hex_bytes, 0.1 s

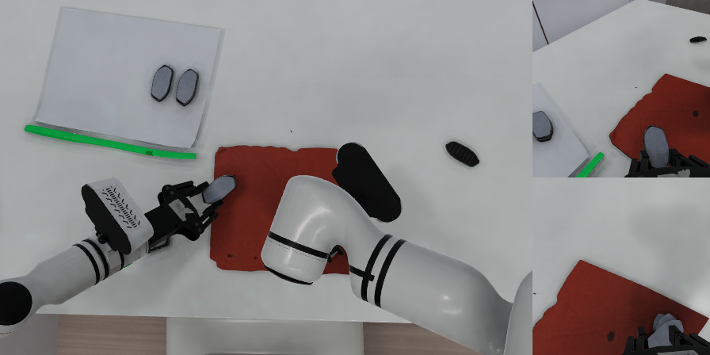R -32 790 -10, 1 100 0, 55 0 -83, 31. L -207 791 41, 52 74 42, 63 0 -77, 30. Camera 843, -14 99 9, 99 14 0

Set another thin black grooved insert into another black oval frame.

84687D7FC7EE7FD7DD7B78197237E08667F97A5B1D
